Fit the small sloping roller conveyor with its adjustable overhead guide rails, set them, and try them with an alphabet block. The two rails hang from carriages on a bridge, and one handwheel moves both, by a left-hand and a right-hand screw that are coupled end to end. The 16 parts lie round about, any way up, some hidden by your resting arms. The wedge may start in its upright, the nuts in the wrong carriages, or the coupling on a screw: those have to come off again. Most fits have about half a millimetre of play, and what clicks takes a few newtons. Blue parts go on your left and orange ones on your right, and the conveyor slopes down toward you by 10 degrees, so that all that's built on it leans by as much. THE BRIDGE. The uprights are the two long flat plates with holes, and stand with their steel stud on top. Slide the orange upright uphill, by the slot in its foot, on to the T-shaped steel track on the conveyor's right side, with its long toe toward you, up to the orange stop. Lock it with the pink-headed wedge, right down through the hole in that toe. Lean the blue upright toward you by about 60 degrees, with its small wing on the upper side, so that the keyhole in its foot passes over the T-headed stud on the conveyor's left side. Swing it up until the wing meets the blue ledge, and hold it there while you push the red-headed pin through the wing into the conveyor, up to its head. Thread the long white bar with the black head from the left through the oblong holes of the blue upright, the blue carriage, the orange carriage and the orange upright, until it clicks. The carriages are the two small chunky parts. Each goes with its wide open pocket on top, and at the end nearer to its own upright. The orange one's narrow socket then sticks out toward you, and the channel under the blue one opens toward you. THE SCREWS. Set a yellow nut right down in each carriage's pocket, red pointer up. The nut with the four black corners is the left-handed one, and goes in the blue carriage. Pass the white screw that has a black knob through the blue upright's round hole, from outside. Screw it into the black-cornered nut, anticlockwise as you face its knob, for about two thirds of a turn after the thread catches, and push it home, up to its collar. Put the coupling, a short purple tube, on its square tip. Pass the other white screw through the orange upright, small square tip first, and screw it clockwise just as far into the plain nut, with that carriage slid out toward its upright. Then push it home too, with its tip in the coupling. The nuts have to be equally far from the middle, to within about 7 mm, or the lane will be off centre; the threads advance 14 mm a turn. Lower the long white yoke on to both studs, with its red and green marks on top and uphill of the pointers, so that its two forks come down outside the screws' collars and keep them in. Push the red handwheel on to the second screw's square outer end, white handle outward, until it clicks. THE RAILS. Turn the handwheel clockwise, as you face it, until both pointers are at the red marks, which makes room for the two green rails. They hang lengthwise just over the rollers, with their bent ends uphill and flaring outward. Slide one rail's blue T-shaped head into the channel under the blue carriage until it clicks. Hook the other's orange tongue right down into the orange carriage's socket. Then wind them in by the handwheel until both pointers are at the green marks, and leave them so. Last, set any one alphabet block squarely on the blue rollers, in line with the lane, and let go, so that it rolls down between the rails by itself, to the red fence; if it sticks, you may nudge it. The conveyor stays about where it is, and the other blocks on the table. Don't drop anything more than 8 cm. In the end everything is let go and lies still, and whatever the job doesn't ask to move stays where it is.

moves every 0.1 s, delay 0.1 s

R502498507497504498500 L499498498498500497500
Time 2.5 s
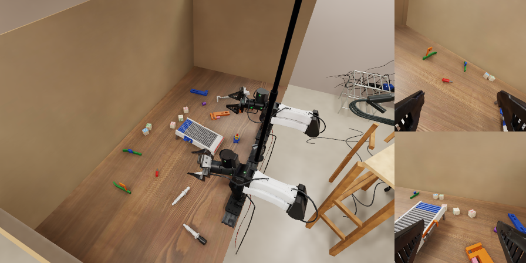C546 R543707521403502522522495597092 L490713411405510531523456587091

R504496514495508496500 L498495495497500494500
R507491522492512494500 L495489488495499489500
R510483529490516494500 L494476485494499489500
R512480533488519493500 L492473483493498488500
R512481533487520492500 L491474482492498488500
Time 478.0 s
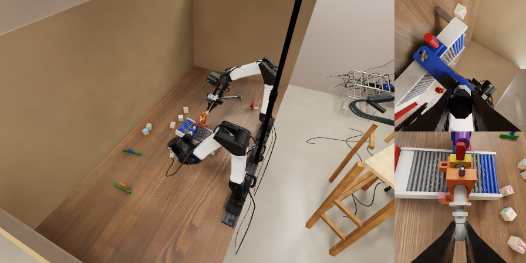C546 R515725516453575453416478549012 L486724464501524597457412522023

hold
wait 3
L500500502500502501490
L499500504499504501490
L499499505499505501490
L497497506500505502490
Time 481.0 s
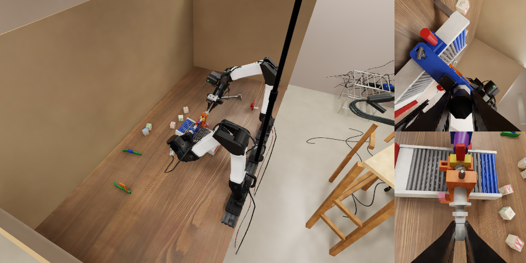C546 R515724515453577457416476548012 L487724466505526596457414526022

R494497492 L503500503
R494498492 L503500503
R494498491 L503500503
R494498490500500502490 L503500503
R494498490 L503500503
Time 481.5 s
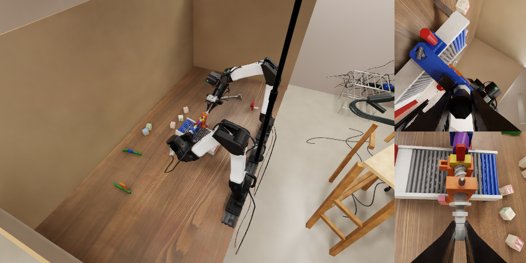C546 R513724513454578459416476548012 L487724467506526596457414526022

R496498489498499502490 L503500503
R497497487496498502490 L503500503
R497496485495497502490 L503500503
R497495484495497503490 L503500503
R497495486495497503490 L503500503
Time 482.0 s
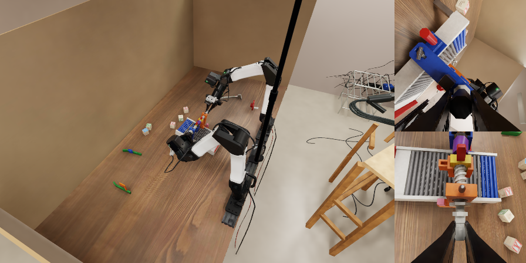C546 R513724512454579459416476548012 L487724467506526596457414526022

R498495486495497503490 L503500503
R498495486495497503490 L503500503
R498495486495497503490 L503500503
R498495486495497503490 L503500503
R498495486495497503490 L503500503
R498495486495497502490 L503500503
R498496487495497502490 L504500503
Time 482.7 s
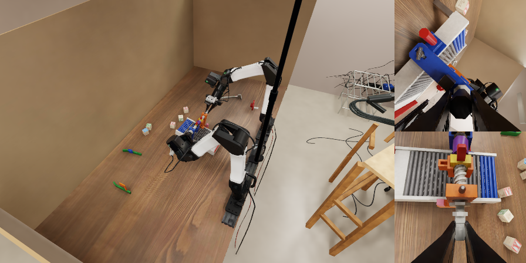C546 R513724512453578459416475549012 L487724467506526596457413526022

R498495487495496502490 L504500503
R499497489496497501490 L504500503
R500499492496498501490 L504500503
R500501494497499500490 L504500503
R501503496497499499490 L504500503
R502504498498500498490 L504500503
R502506500498501497490 L504500503
R503507502499502497490 L504500503
R502508502498502496490 L504500502
R502509501497501496490 L503500502
R502507498496500497490 L503500502
R501506496495500497490 L504500502
R500505493494499498490 L504500502
R500504492494498498490 L504500502
R500505492494498498490 L504500502
R500504492494498498490 L503500502
R500504492494498498490 L504500502
R500504492494498498490 L503500502
R500504492494498498490 L504500502
R500504492494498498490 L504500502
R499504492495498499490 L504500502
R499504493495498499490 L503500502
R500503495496499499490 L504500502
R500501498498500499490 L504500502
R500500500499500499490 L504500502
R499499498497500500490 L504500502
R498499495496499500490 L504500502
R498498492495498500490 L504500502
R498496490494497501490 L504500502
R497495487493496501490 L504500502
R496494485492496502490 L504500502
R496493482492495503490 L504500502
R496493482492495503490 L504500502
R496493482492495502490 L504500502
R496493482492495502490 L504500502
R496493482492495503490 L504500502
R496493482492495503490 L504500502
R496493482492495502490 L504500502
R496493482492495502490 L504500502
R496493482492495503490 L504500502
R496493483492495503490 L504500502
R498497492496498501516 L501494494502501502514
R501501502501500499516 L498488485502501504508
R506488507502500501512 L494482475503502507506
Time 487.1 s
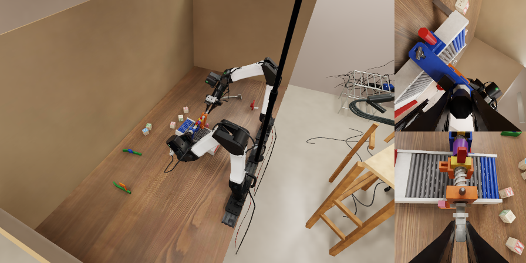C546 R513723510454577455416477549026 L489723466510525596455414526032

R512478519506501502500 L485477467502499514500
R510478519507500503500 L482480474502497517500
R514486530509505502500 L484488479497497519500
R522500539509509498500 L485498479491496517500
R531507545509513495500 L482503476488494519500
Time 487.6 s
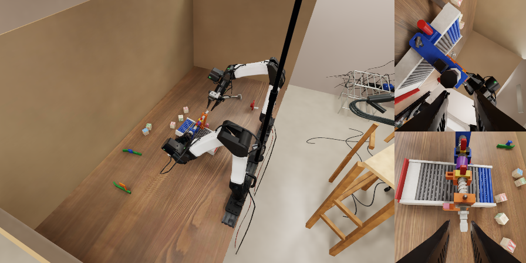C546 R518714515449575458418473551026 L488717458511525596461412527030

R534511547509514494505 L480503474485494523500
R536514547509514493505 L481504472482494522500
R536516548509515493500 L481505471481494522500
R537517548509515492500 L482505469480495522500
R539518547509515492500 L484505468479496521500
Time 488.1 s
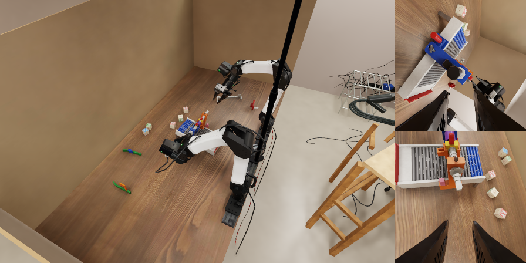C546 R528713530442575470429470564031 L485716451506540592474412540030

R538518545509515492500 L485505468479497521500
R539520544509515492500 L486504466479498521500
R539521545508515492500 L489504465478498519500
R539523544507515491500 L490504464478498518500
R539526543506515491507 L490504464478499518500
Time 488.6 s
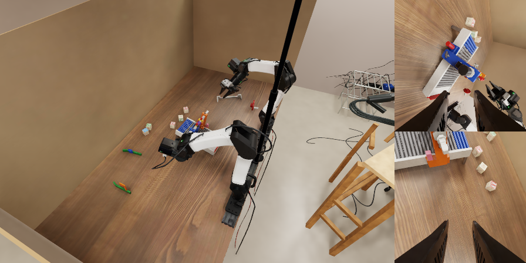C546 R538714544437576483441468574031 L485715444500554584488416554030

R539529542505515490507 L490504463478499518500
R540531542504515490500 L490504463478499517500
R540533541504515490500 L491503462478499517500
R541537540502515489500 L491503461477499517500
R542538537501515489500 L492503461477499516500
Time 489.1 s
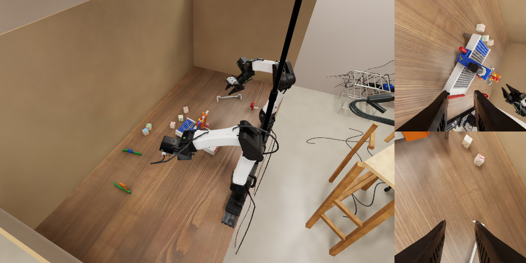C546 R548719559435576498455464582037 L484714435493567574502426567030

R542539536501515489500 L492502460477499516500
R542540535501515489500 L493502459477498516500
R542539533501515490500 L493502459477498515500
R543540533500515490500 L494502459477498514500
R543540532499515490500 L494502458477498514500
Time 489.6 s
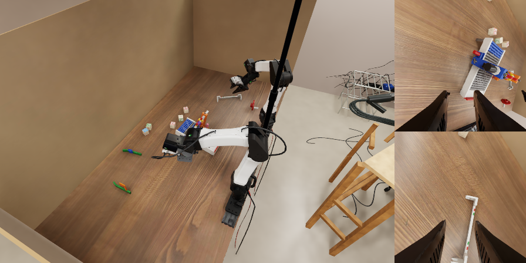C546 R560727574436575513471460587037 L483712427483577561517441579030

R542540531499515490500 L494501458477498514500
R541540530499515491500 L495502458476498514500
R541540531498516491500 L497503458476498513500
R541541529497517491500 L498505457476498511500
R533535518496513491500 L499507463480497507500
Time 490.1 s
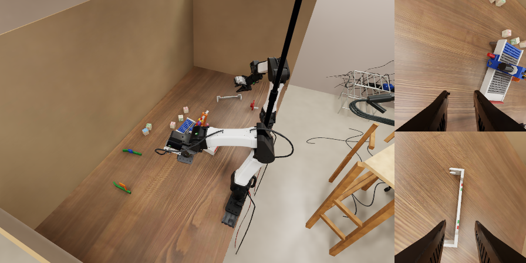C546 R568734587437574525483456588037 L482709419472582549527457586030

R523536511495510491500 L500509463479497507500
R515539508495508491500 L500509462479497508500
R512542507495508491500 L501508461479498509500
R514538502494507491500 L502511465481497506500
R514531498494506491500 L501511465481497506500
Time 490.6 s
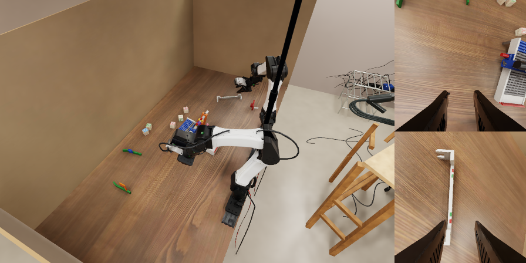C546 R569740592439574528488456589037 L481708413463585539534473590030

R515525498495506491500 L501511465481496506500
R515523498495506491500 L501509466482496507500
R516523497495505491500 L502509466483496506500
R516523497495505491500 L502510469485495504500
R515520498496505491500 L501511469485494503500
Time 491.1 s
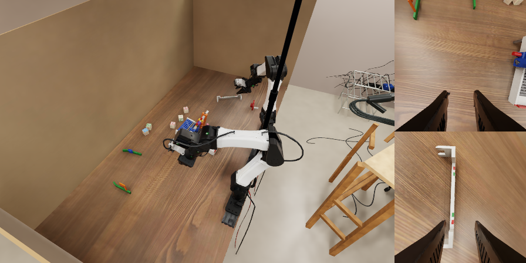C546 R570744592441576527488459590037 L481707410457584532538485591030

R513514500498504493500 L501512469486493503500
R510507501499503495500 L501513468486493503500
R506504501500502497500 L502512470487493501500
R503502501 L502512474488493500500
L502512476489493499500
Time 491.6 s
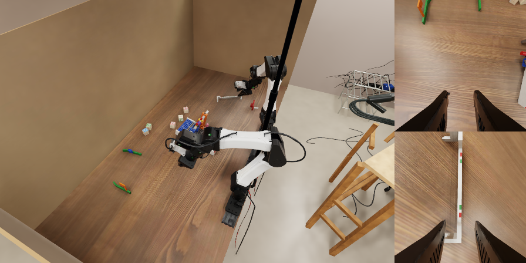C546 R572747591446580527488461591037 L480707407453584528538490592030

L503512477490493499500
L503511478491494499500
L503511478491494499500
L502508481492495500500
L501505485493496500500
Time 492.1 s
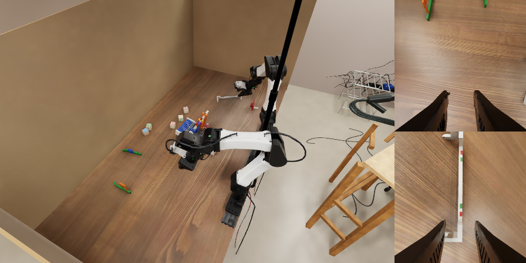C546 R572747591446580528488461591037 L481709403453585522535495593030

L500503490495497500500
L500502494497498500500
L500501497
hold
hold
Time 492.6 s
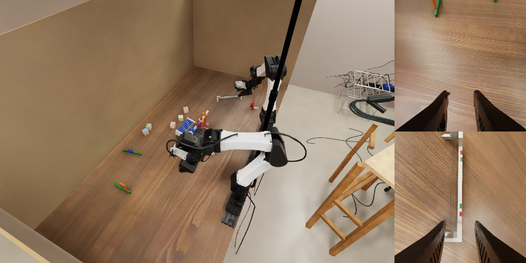C546 R572747592446580528488461591037 L481710401452586518533499594030

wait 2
R495505502
R492510503499501501500
R492511501
R492511500
R490508501
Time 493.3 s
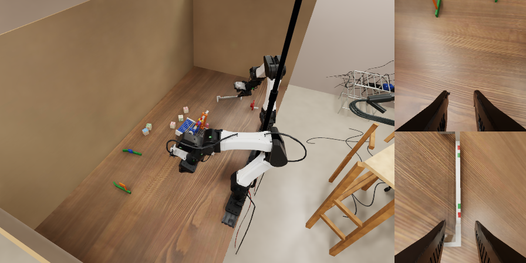C546 R572750593446579529491461592037 L481710401452586518533499594030

R490508500
R492506500
R493506500
R492506501
R492507501
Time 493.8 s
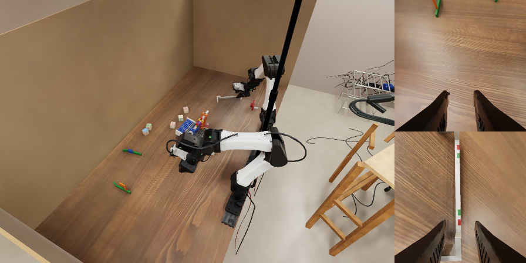C546 R569753594445579528491461592037 L481710401452586518533499594030

R493506501500498498500
R495504500500498498482
R496501501501499498482
R497499502501499498491
R497499502
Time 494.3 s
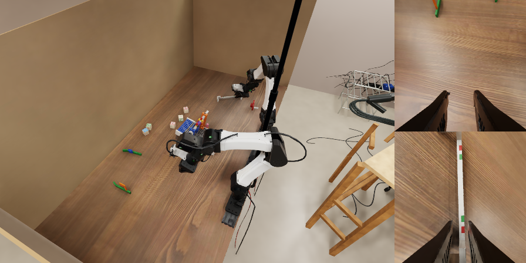C546 R569754594445579527491462592020 L481710401452586518533499594030

R497499501
R498499502
R499498502501500499493
R500498503501500499493
R500498502
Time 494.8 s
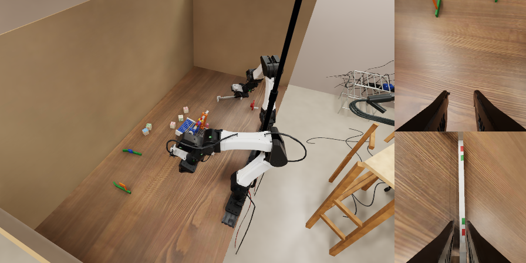C546 R568755594446580527490462592014 L481710401452586518533499594030

R499497502
R499497502
R499497502
R500497502501500501487
R500498502501500501487
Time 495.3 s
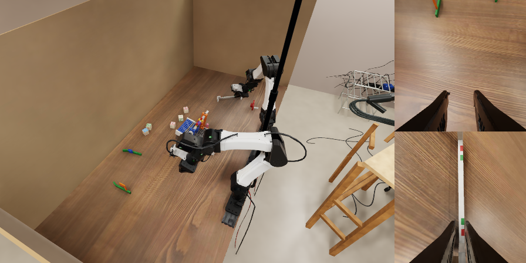C546 R568754594447580527489462592007 L481710401452586518533499594030

R500499501500500501494
R500499501500500501495
R500499501500500501495
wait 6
R497485500502499501495 L498496506500504500500
R496470501503498502495 L496493513499507500500
R495460504506498502495 L494490516499509500500
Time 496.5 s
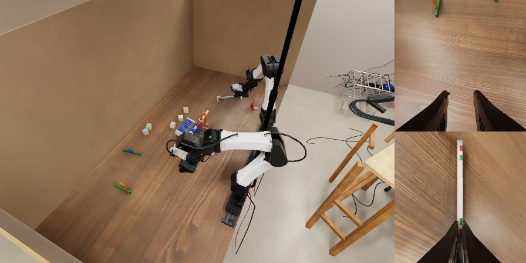C546 R568752593446580525489464593006 L481709402452586519535499594030

R488457497511495506495 L493488522498513501500
R481464483513492508495 L493488524497516501500
R476474468511489509495 L494487527497518501500
R474480459509487509495 L494486529497520501500
R474480460510488509495 L494486532497521502500
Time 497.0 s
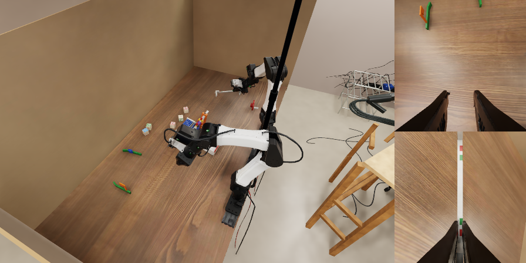C546 R560738588435569532485447584006 L478704411454586524552504585030

R477479464510489509495 L495487532498520502500
R477480463510490509495 L497487534498521502500
R477481462510490509495 L498486536498522501500
R480485464508491508495 L498487533498520501500
R480485464508491508495 L499488534498520502504
